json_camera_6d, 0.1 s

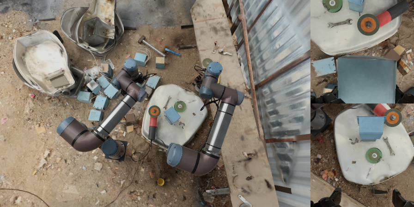R 314 -90 1277, 0 31 95, -61 -75 24, 88. L -144 -136 1394, 0 30 95, -62 75 -24, 84. Camera 1615, 0 -30 -95
{"right": {"position": [0.314, -0.090, 1.277], "rotation": [-0.792, 0.582, -0.185, -0.611, -0.753, 0.244], "gripper": 0.088}, "left": {"position": [-0.144, -0.136, 1.394], "rotation": [0.786, 0.590, -0.185, -0.618, 0.749, -0.239], "gripper": 0.084}}

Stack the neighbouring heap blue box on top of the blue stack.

{"right": {"position": [0.314, -0.090, 1.277], "rotation": [-0.792, 0.582, -0.185, -0.611, -0.754, 0.243], "gripper": 0.087}, "left": {"position": [-0.034, -0.092, 1.403], "rotation": [0.730, 0.654, -0.197, -0.683, 0.698, -0.212], "gripper": 0.045}}
